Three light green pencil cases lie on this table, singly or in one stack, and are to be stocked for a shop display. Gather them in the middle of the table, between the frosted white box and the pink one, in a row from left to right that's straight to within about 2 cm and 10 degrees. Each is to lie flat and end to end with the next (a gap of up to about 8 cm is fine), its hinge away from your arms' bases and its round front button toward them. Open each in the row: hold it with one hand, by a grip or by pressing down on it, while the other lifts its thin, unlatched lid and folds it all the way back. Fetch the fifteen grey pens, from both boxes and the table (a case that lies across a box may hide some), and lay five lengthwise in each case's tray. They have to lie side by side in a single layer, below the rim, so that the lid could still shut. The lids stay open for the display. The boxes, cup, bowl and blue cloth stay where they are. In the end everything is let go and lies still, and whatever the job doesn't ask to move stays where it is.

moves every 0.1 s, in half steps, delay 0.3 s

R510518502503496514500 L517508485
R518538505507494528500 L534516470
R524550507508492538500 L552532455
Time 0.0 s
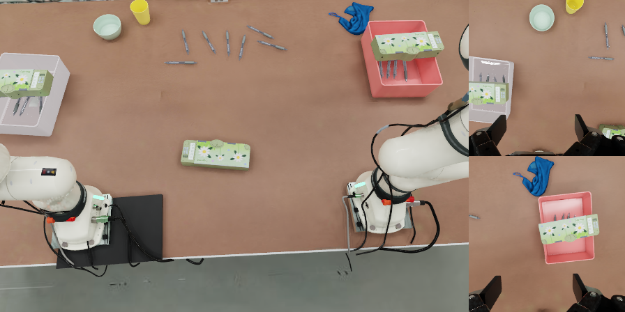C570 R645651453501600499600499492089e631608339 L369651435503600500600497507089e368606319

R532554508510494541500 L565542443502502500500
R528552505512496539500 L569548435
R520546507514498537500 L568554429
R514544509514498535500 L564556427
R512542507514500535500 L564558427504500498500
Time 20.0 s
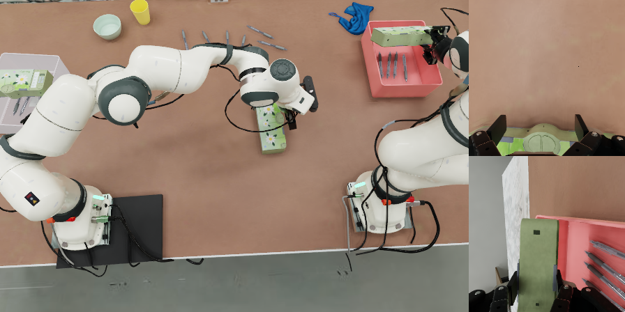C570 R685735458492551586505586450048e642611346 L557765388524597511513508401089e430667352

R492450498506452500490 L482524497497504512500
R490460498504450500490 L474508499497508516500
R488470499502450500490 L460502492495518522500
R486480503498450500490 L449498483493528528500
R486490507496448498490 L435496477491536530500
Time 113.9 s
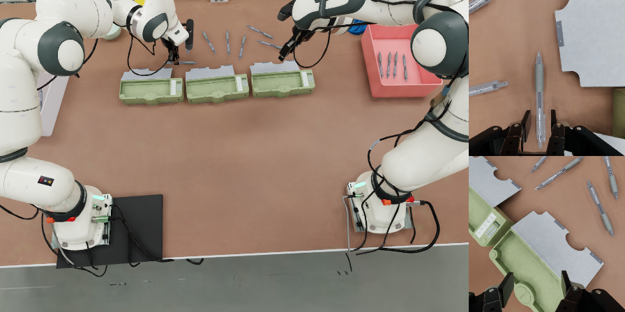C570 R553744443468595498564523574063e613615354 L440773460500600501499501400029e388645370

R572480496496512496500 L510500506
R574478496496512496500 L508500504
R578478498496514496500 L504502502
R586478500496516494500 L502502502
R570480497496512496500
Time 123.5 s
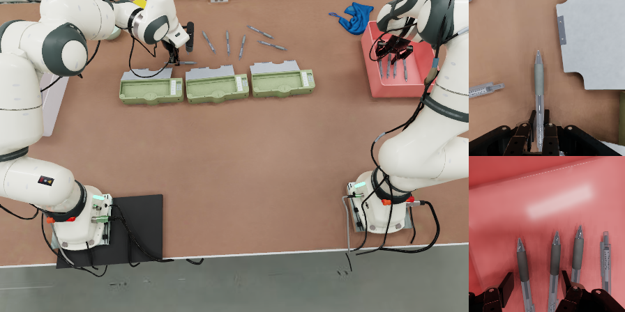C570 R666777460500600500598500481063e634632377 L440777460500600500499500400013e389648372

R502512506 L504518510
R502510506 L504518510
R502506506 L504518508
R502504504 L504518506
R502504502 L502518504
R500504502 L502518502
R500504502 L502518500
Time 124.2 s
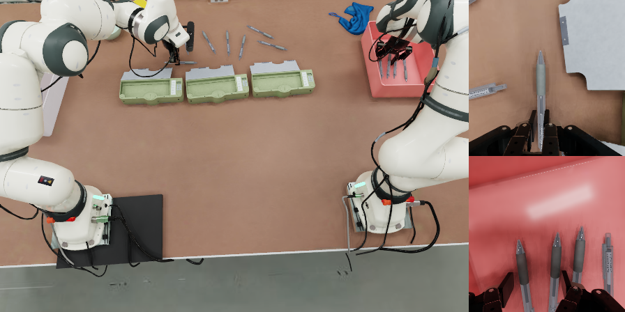C570 R666778460500600500598500481064e635633378 L441777461500600500499500400013e389649372

R500504502 L502518500
R500504502498500498462 L500518500498500500486
R500502500498500500462 L500520498498500500486
R500502500498500500463 L500520498498500500487
R490502494498500500480 L500514496498500500490e502510504
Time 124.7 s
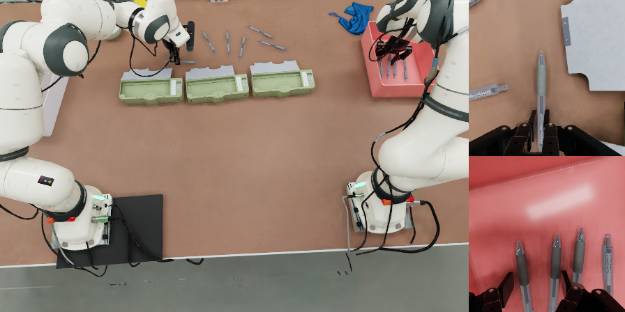C570 R666778460500600500598500481063e635633378 L441777462500600501499501400013e389649372

R489508489496500500495 L500488496498500500490
R489510487 L500462496498500500490
R489508487 L496434492
R489508487 L493404488
R489508487 L489382481496498500490
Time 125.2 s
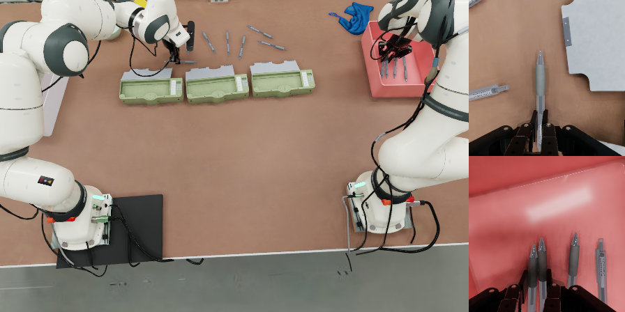C570 R667777462500600501598500480026e635633378 L441777462500600501499501400010e389648372

R489510487496500500474 L474374461
R489512487496500500474 L461378438494496500490
R489514487496500500475 L450390417494496498490
R489496485496498500481 L437416397492496498490
R489478485496498500481 L430436384492496498490
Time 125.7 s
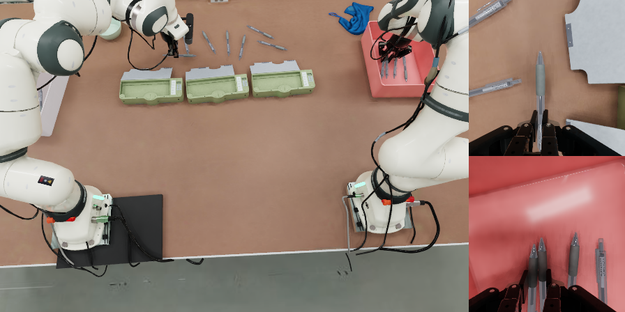C570 R667777462500600502598500480022e635633378 L440767464499600503499503400010e388644369

R489458485496498500481 L426452380494496496490
R491458486 L447462403496496496490
R491430486496488500490 L447466405506498496490
R497402486496478500490 L447468405516498497490
R501376484496470498490 L439470397524498497490
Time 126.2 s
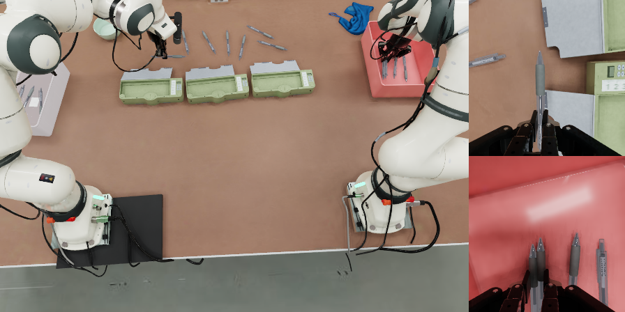C570 R667776462500600501598500481019e635632377 L430758453498600501501501400010e382631361

R505388482498474498490 L440468407520496499490
R503386476498472496490 L431466406524496503490
R501388472498468496490 L424466408526494503490
R498384466496464496490 L421470406532494504490
R498400466496470496490 L434472413524494501490
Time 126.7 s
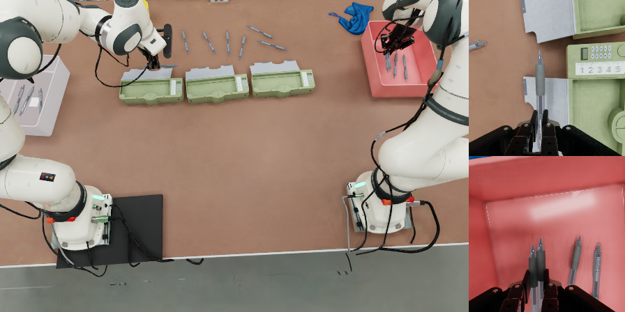C570 R665763464498600502600502493019e635627372 L423759441501599512501512401010e379621351

R476406461496470496490 L448480421520494501490
R456414456496466496490 L459484436516494501490
R436418451496462496490 L465490446516494501490
R446432451498470496490 L472488457512494501490
R441448447498470496490 L474490461510494498490
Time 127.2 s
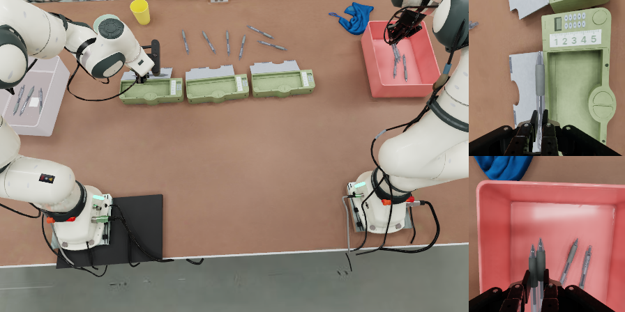C570 R663750464498600501600502509020e634621366 L414760432499597526502526403010e378616342

R435462443498468496490 L476488463512494499490
R425472440496464494490 L476490465512494499490
R439476445498470494490 L480490467510494498490
R434478449500470494490 L487492473506494498490
R434478449500468494490 L491496478504496498490
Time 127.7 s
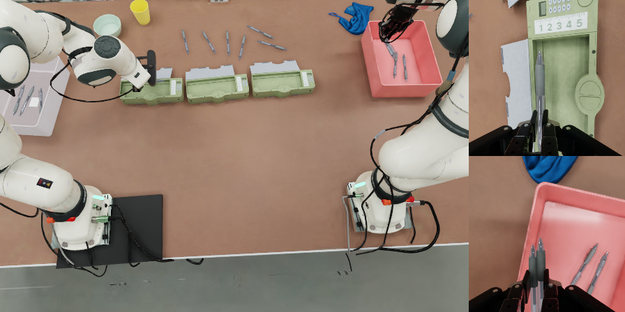C570 R650744461497600500596502527020e631617359 L410762427499594533502533406010e378615341

R428478448502464494490 L493500482504496498490
R444478455502470494490 L493500484502496496490
R440478455502470494490 L494500490502494496490
R440478455502468494490 L498498498502496496490
R430480455504464494490 L498496502504496498490
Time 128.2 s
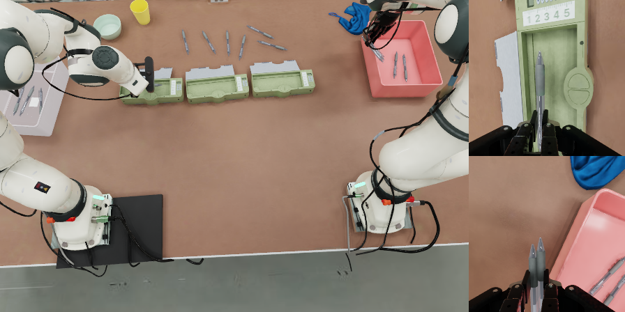C570 R634744457497600498590503543020e628615356 L408764423498593536502536407010e380615341

R446480457504470494490 L502494504504496498490
R444480457504468494490 L502492504504496498490
R442480455504466494490 L504490504502496496490
R434480455504464494490 L502488504502496496490
R448478459504470494490 L500486504502496496490
